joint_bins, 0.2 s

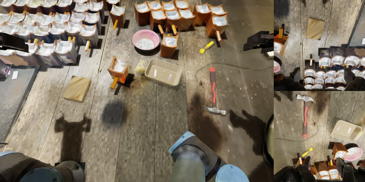R joints 46 -126 110 -96 -70 -36, 379 -363 418, 49 1 -87, 6 100 5, 54. L joints 72 -126 112 -104 -82 -15, 377 362 420, 49 0 -87, 0 100 0, 88. Camera 80 2 755, 42 -1 -91, -1 -100 1

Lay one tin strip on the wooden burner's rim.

128 128 128 128 128 143 58 128 128 128 128 128 128 255
